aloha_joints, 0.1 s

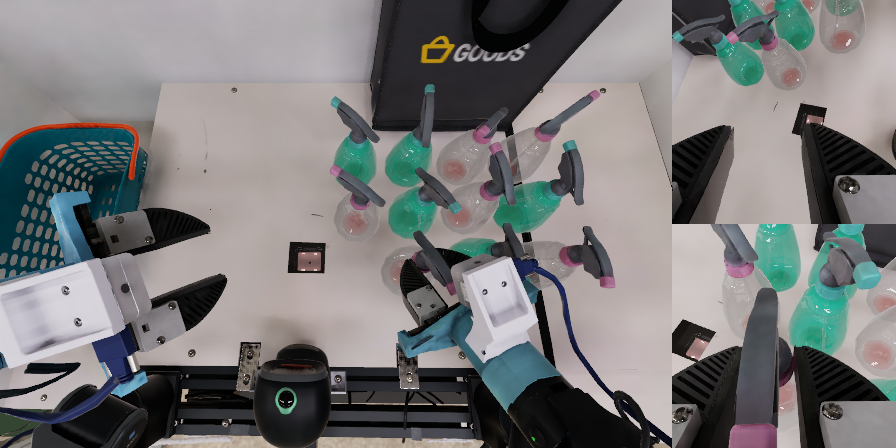R joints 68 45 -27 -49 49 73, 203 -145 168, 71 30 -63, 37 -93 -2, 31. L joints -22 51 -56 -26 63 65, 194 115 269, 41 -58 -70, -91 -27 -32, 43. Camera 140 -26 583, 28 1 -96, 1 -100 -1
[-0.378, 0.892, -0.979, -0.462, 1.093, 1.136, 0.46, 1.192, 0.777, -0.466, -0.854, 0.852, 1.277, 0.32]

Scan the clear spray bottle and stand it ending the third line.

[-0.378, 0.892, -0.979, -0.462, 1.093, 1.136, 0.46, 1.234, 0.794, -0.439, -0.914, 0.922, 1.391, 0.00]
